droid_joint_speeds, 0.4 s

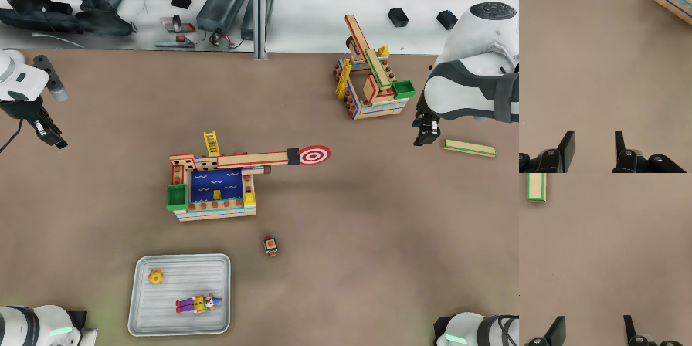R joints 33 2 -20 -130 -3 128 114, 493 -417 200, -6 -8 -100, -99 13 5, 57. L joints -16 -15 11 -142 1 125 49, 436 496 242, -4 -5 -100, -80 -60 6, 40. Camera 11 -1 904, 45 0 -89, 2 -100 1

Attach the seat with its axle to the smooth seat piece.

[-0.22, 0.17, -0.21, 0.18, -0.12, 0.00, -0.29, 0.34, 0.00, 0.00, 0.00, 0.00, 0.01, -0.01, 0.00, 0.55]
